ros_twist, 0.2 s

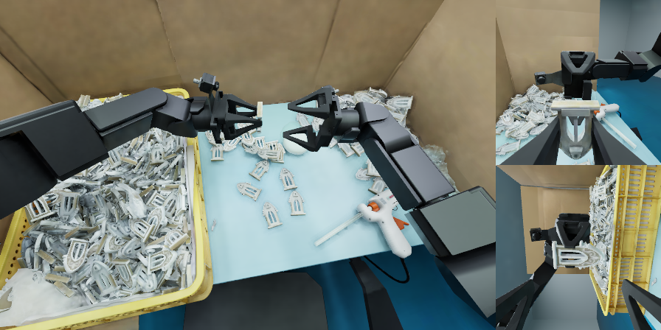R 544 -67 265, 5 100 -2, 2 -3 -100, 91. L 548 7 275, -5 -100 6, -100 5 1, 31. Base. Camera 218 25 635, 50 0 -86, 0 -100 -1

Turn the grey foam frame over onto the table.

right_twist: {linear: {x: -0.020, y: -0.035, z: -0.037}, angular: {x: -0.27, y: -0.16, z: 0.15}}
right_gripper: {position: 0.092}
left_twist: {linear: {x: 0.010, y: 0.100, z: 0.025}, angular: {x: 0.09, y: -0.01, z: -0.03}}
left_gripper: {position: 0.020}
cmd_vel: {linear: {x: 0.000, y: 0.000}, angular: {z: 0.00}}
